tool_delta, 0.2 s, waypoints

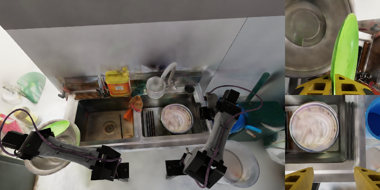R 323 753 349, -3 91 41, 100 1 5, 49. L -448 699 207, -33 84 44, -23 -52 82, 2. Camera 1140, -2 85 53, 100 2 0

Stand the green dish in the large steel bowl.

R500500500500500500501 L535486504499506492498
